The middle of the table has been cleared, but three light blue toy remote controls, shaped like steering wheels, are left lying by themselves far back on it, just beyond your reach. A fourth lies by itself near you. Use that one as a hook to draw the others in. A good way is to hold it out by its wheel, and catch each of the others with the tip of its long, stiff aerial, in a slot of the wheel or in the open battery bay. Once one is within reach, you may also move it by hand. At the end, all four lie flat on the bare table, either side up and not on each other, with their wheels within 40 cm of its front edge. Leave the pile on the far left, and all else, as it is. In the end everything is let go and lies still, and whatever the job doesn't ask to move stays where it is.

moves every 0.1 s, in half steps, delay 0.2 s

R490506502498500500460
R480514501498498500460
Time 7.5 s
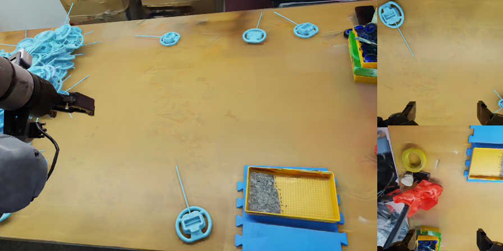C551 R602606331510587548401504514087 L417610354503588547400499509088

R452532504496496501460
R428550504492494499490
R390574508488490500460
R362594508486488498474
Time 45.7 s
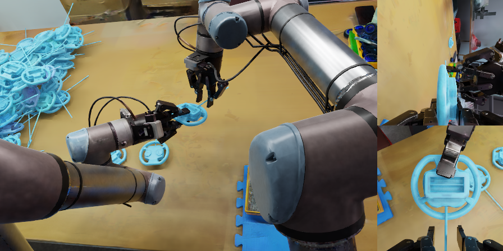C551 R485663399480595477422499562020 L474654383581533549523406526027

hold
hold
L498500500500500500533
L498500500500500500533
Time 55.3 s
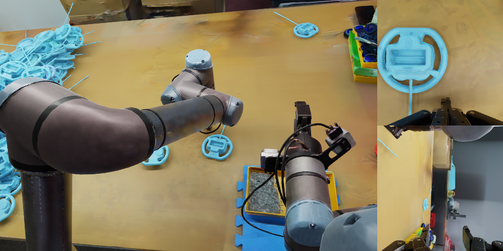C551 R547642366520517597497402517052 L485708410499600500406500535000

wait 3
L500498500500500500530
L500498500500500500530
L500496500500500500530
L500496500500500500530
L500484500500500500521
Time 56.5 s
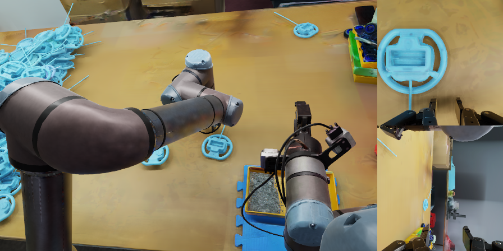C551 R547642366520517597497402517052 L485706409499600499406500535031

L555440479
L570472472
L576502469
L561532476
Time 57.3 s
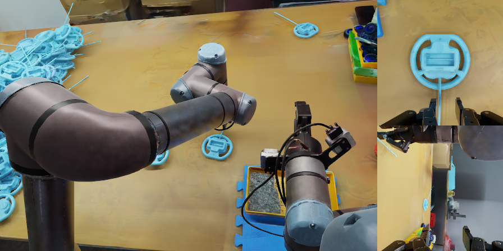C551 R547642366520517597497402517052 L496702405499600500406500535030

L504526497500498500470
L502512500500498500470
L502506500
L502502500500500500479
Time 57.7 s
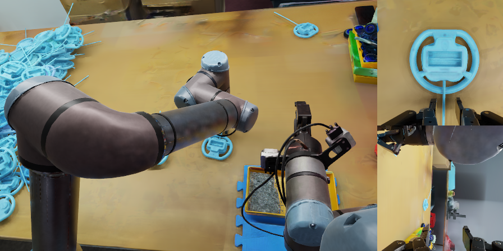C551 R547642366520517597497402517052 L496707405499600500406500535021

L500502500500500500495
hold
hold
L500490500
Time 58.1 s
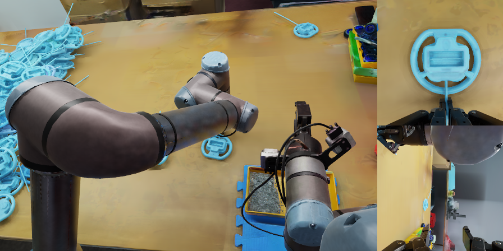C551 R547642366520517597497402517052 L496707405499600499406499535004

L500480500
L504450499
L506420501500498498496
L527378506498490498496
L544350507496482499496
L575336510490468500496
L599330512486458500496
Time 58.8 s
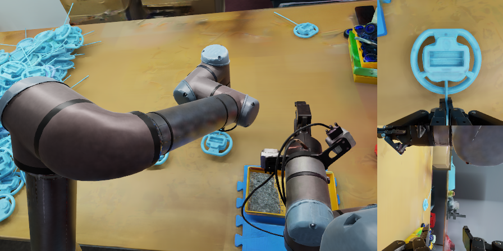C551 R547642366520517597497402517052 L498698405499600499406500533004

R491504508 L620334515484448501496
R482508513 L632340517482442503496
R458518531 L628358516480444503496
R436528545 L622370515482446503496
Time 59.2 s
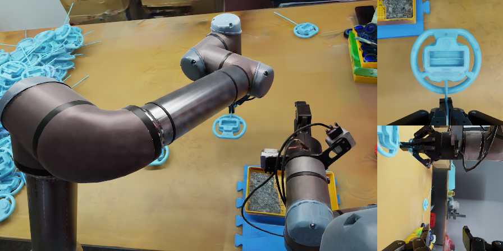C551 R547643367520517597497402517052 L511678407500600493401501515004

R425532553 L603392512484454503496
R422534555 L588408508486462502496
R433530547 L566430506490470502496
R445524537 L549448504492478501496
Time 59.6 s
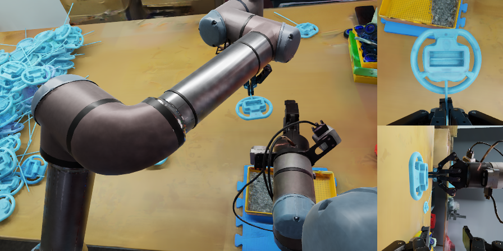C551 R540646372520517597497402517052 L525663409501599486400500493004

R463518524 L531466503496486501496
R478512516 L518480501498492500496
R487506508 L510488500
R493504505 L504494499
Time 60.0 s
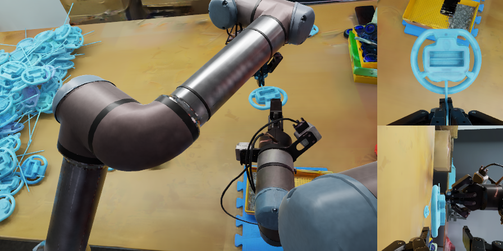C551 R534648376520516597497402517052 L530658409502599483401499485004

R496502503 L502496500
hold
hold
hold
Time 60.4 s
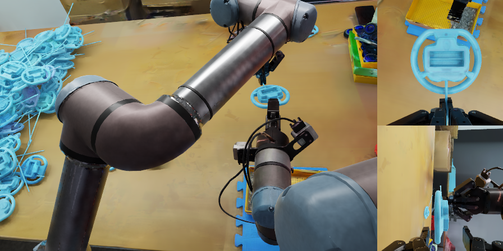C551 R533649377520517597497402517052 L531657409502599483401499484004

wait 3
R501502508
R505504515498498500500
R510510537494498499500
R515516556492496499500
R517518566492496499500
R518518572494498499500
R514516563
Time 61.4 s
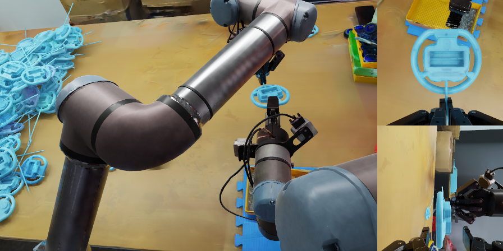C551 R534650381519519596497402520052 L531657409502599483401499484004

R513512553
R509508533498500500460
R505504519498500500460
R504502510500500500460
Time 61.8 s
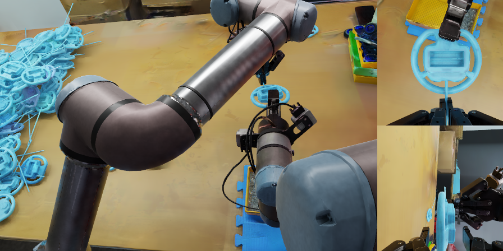C551 R536652389518520596497402521052 L531657409502599483401499484004

R503500504
R502500502500500500464
R502500502500500500473
R502500502500500500473
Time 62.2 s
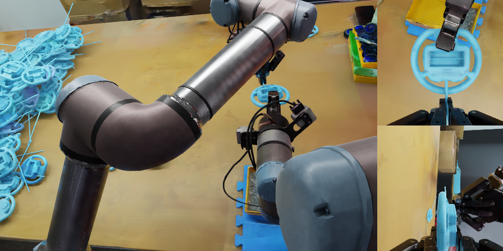C551 R536652390518521596497402522027 L531657409502599483401499484004

R502500500500500500473 L500498500500500500532
R502500500 L500498498498500500532
L500498498498500500532
L500496498498500500532
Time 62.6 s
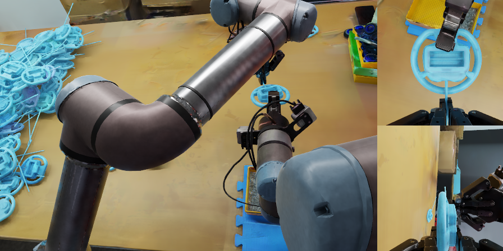C551 R536652390518521596497402522027 L531657410502599483401500484004

L501486504500500500525
L499476506500500500509
L498446511
L494418515
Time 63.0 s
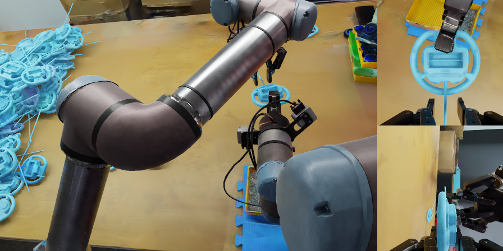C551 R536652390518521596497402522027 L531656409502598482401499484036

R507500507 L474400512506510501500
R517500516496500499490 L453390510511518502500
R541502540490500500490 L412408494519538505500
R563500561486500498490 L377422481527554506500
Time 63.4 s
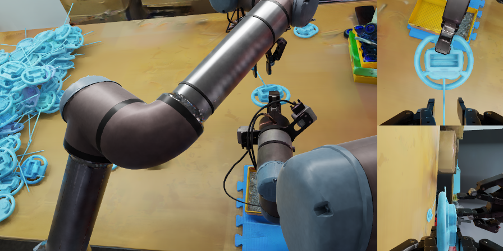C551 R537652390518521596497402522027 L530647411501599483401499486036

R592500592479502497490 L341440467536570508500
R618500617473502496490 L315460459542580509500
R638502638469502497490 L300470453546586511500
R650502650467502495490 L289476449548590510500
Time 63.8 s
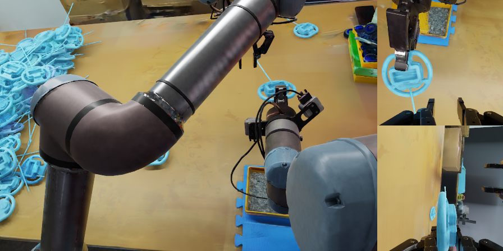C551 R545653398519528594496404529027 L515638409496600495401497510036

R655504657467502495490 L285480446549592512500
R658504661465502496490 L282482444551594512500
R658506665465502496490 L282482444551594512500
R659510667465502496490 L284482444551594512500
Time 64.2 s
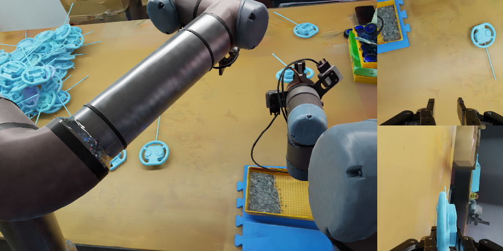C551 R563654416521540589494409542027 L490635403495598517411488545036

R659512667465502496490 L288482445551592512500
R657512669465502496490 L290482445549592512500
R655514669465502496490 L299482446549588512500
R653516670465502496490 L305482447547586513500
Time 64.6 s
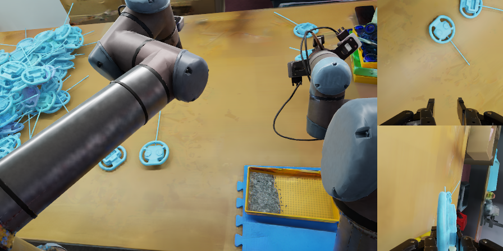C551 R582655437522553582493417555027 L464632397502593538436472571036

R641516659467502497490 L311482448547584513500
R632516649469502497490 L317482449545582513500
R612514626475502498490 L322482450544580511500
R595512608479502497490 L326482449544578511500
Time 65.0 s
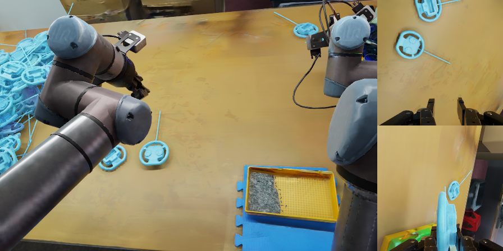C551 R599657457524563573492426567027 L440630391514584552466455583036

R572510582484500499490 L330482451542576511500
R554508560488500498490 L334482452542574509500
R535506539492500499490 L340482453542572509500
R520504523 L345482454540570508500
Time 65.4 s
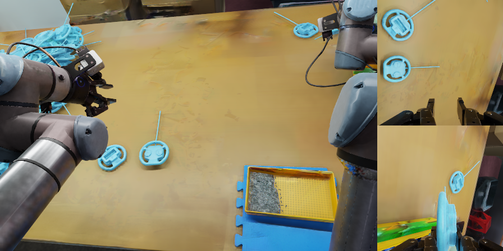C551 R610659469525569568492432573027 L419629385529576558495441580036

R510502513 L364484459536562508500
R505500507 L379484465532554507500
R503500504 L406486473525540504500
L430490479519530503500
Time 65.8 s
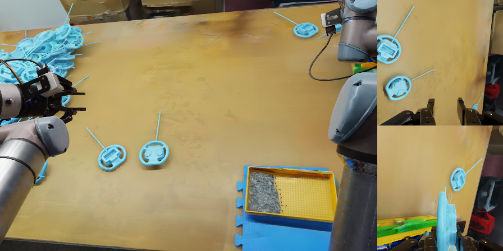C551 R612659472525571566492433574027 L402627380544568559519430568036

L453492487512518502500
L472496492508510501500
L485498494504506501500
L493498497
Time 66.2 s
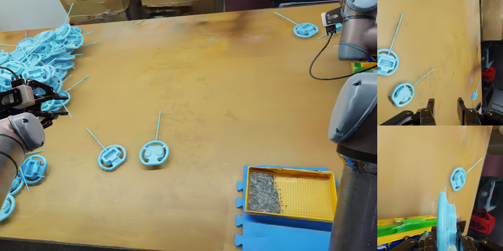C551 R613659472525571566492434574027 L394626378550565558527425560036

hold
hold
hold
hold
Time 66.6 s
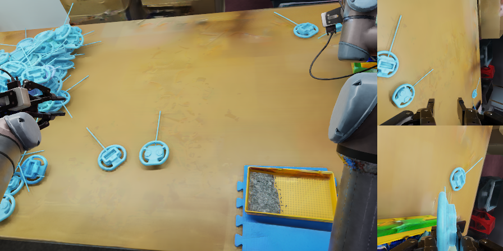C551 R613659472525571566492434574027 L393626378550564558528425559036

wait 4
R498498511
R493498519
R485498545
R477504569
R473506581
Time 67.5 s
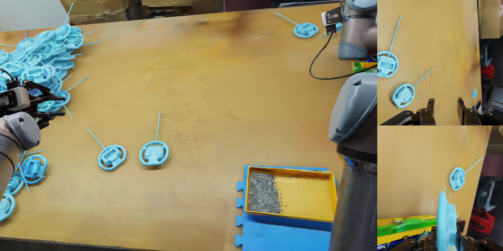C551 R612658473525570566492433574027 L393626378550564558528425559036

R469506586
R473506573
R479506558
R484506539
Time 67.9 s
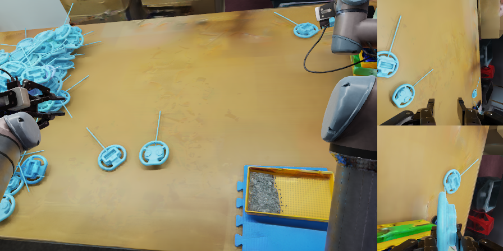C551 R609658483525570566492433574027 L393626378550564558528425559036

R490506524
R494506513
R497506507
R499506504
